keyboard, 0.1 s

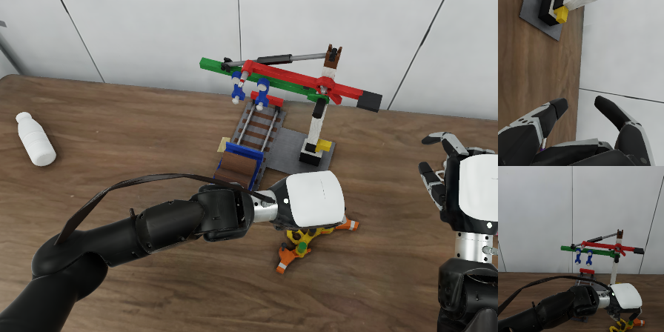R 293 571 323, -17 61 77, 1 -78 62, 30, tips -9 130 178, -6 181 173, -12 129 110, -34 125 105, -51 127 109. L 116 682 240, 7 100 0, 99 -7 -8, 30, tips 53 130 170, 49 182 163, 41 132 105, 62 128 97, 78 128 96. Camera 759, -1 88 47, 100 1 0

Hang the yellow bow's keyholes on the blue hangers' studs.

R> z5 L> d1 f3 x1
